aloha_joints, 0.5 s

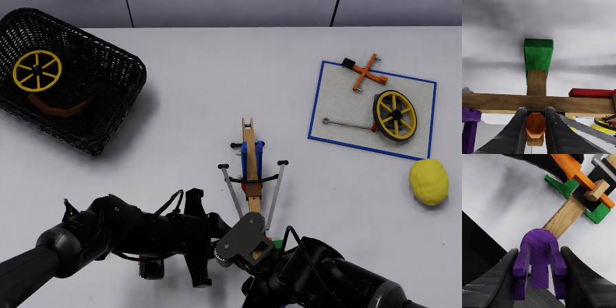R joints 58 93 -56 -2 46 9, 188 -31 112, 16 19 -97, 72 -69 -1, 29. L joints -31 98 -44 -72 36 -64, 254 15 76, 7 -71 -71, 99 11 -1, 13. Camera 28 14 931, 40 0 -92, 1 -100 0
[-0.535, 1.717, -0.774, -1.264, 0.628, -1.108, 0.14, 1.018, 1.615, -0.980, -0.032, 0.805, 0.165, 0.29]

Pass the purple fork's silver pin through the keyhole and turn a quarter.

[-0.534, 1.717, -0.774, -1.265, 0.628, -1.108, 0.00, 1.071, 1.627, -1.000, -0.137, 0.863, 0.650, 0.00]
